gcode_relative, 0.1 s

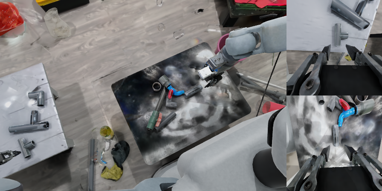R 315 -182 360, -1 17 -98, 100 4 -1, 48. L 376 716 366, 19 -17 -97, 10 -98 19, 49. Camera 132 226 1215, 28 -13 -95, -44 -90 0

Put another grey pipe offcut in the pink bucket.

T1 G91 G1 X0.9 Y-1.5 Z0.3 A-0.3 B-0.2 C0.1 S49.2
T2 G91 G1 X-0.5 Y0.0 Z3.8 A-0.2 B-0.2 C0.1 S50.2
